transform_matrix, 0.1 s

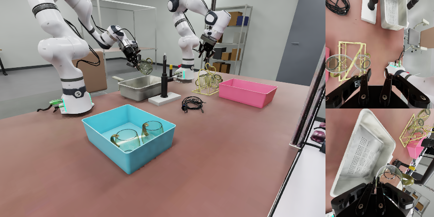R 2 -70 203, 66 8 -74, 61 52 60, 8. L 224 412 255, -40 -11 -91, -91 -6 41, 46. Camera 990 -823 429, -64 65 -40, 71 70 1
right matrix: -0.431 0.612 0.663 0.002 0.852 0.518 0.075 -0.070 -0.298 0.598 -0.744 0.203; gripper: 0.008
left matrix: 0.102 -0.909 -0.405 0.224 -0.992 -0.061 -0.112 0.412 0.077 0.413 -0.908 0.255; gripper: 0.046

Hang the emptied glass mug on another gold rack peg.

right matrix: -0.312 0.401 0.862 0.018 0.875 0.475 0.095 -0.054 -0.371 0.783 -0.498 0.226; gripper: 0.000
left matrix: 0.236 -0.865 -0.443 0.205 -0.971 -0.195 -0.135 0.360 0.030 0.462 -0.886 0.279
